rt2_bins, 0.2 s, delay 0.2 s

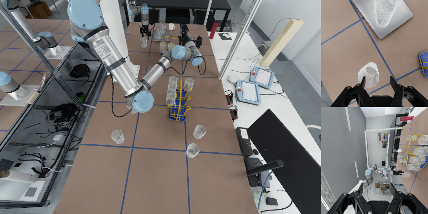R 503 -94 511, -31 94 13, -4 13 -99, 88. L 155 509 118, -5 4 -100, 86 -51 -6, 79. Camera 403 -1122 1004, -2 57 -82, 100 5 1

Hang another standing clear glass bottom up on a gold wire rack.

0 128 128 128 128 128 128 0 128 128 121 128 129 128 168
